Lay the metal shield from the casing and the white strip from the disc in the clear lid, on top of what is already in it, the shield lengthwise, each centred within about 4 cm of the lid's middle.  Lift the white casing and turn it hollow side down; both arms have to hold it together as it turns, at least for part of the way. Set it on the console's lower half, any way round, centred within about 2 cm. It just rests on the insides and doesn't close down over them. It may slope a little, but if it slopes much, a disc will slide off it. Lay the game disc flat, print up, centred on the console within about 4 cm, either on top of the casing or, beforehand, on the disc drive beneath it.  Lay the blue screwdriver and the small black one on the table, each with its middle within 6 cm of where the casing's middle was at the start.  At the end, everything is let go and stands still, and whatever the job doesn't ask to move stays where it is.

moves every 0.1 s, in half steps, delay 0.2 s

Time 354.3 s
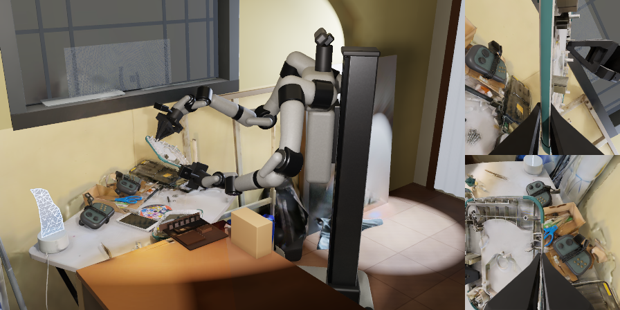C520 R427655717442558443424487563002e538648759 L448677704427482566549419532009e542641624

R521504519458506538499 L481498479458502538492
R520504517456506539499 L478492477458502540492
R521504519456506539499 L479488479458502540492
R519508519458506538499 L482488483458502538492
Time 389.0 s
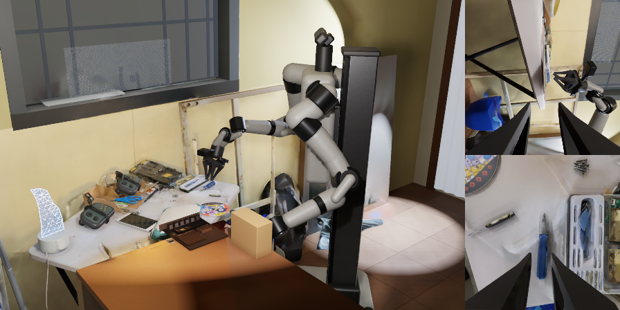C520 R476704734474588461417500556023e568657782 L498713674440501580501400502032e596667646

R496498501 L501500504
hold
hold
hold
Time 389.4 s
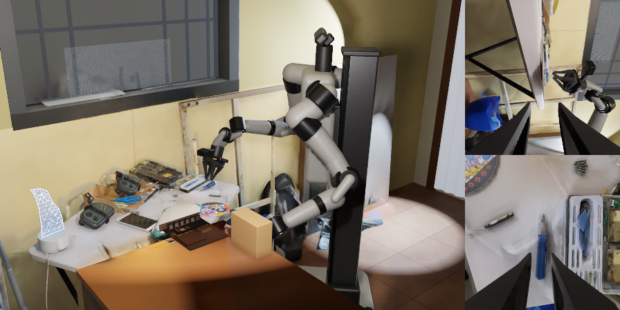C520 R475704734473588461417499556023e568657782 L498713674440500580501400501032e595667646

hold
R500508500 L490500509500500500495
R502516499 L482500516500500500495
R506528498 L474500523
R508534498 L472502525
R504530499 L476502524
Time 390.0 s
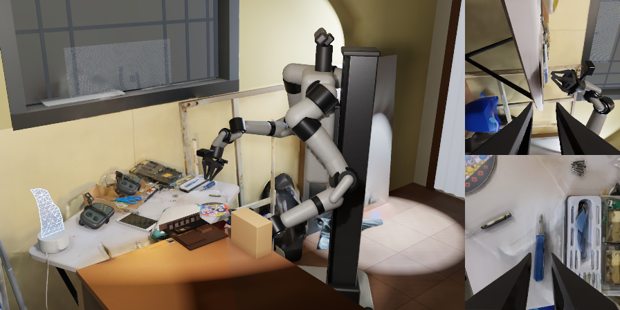C520 R475706734472588462417499556023e569657781 L496713677440499580502400500027e594668647

R502524499 L481502519
R502514499 L490504507
R504506499 L497504503
R502502499499500498477 L497506499497498499474
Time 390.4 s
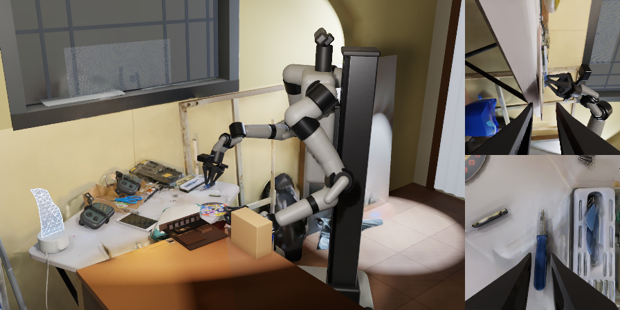C520 R475711734472588461417499556023e570658779 L492712681441498580502400499027e591669649

R502502499500500500477 L497506499497498499474
R502502499500500500487 L499504498497500499488
R502502499500500500488
R502502499499500498488
